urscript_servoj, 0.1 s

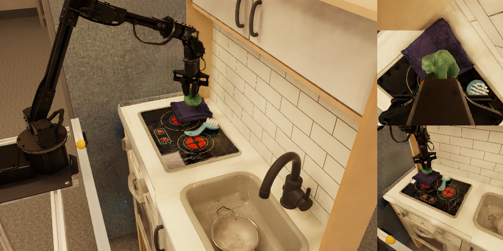R joints 18 28 -5 2 65 -34, 373 123 145, 0 2 -100, 77 -64 -1, 16. Camera 90 -654 592, 28 78 -56, 94 -34 0
servoj([0.3164, 0.4877, -0.0937, 0.0312, 1.1300, -0.5850])
rq_move(181)

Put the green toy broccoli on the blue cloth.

servoj([0.3348, 0.5407, -0.1030, 0.0257, 1.0984, -0.5761])
rq_move(255)
